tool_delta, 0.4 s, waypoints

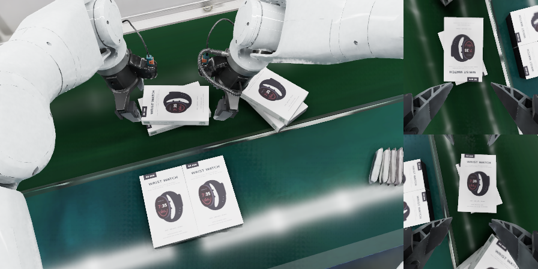R 39 703 412, -31 95 0, 0 0 100, 79. L -145 703 407, 18 98 -1, 0 -1 -100, 78. Camera 787, 0 91 42, 100 0 0

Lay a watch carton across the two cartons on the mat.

R502513506500500501500 L491483506501500500501
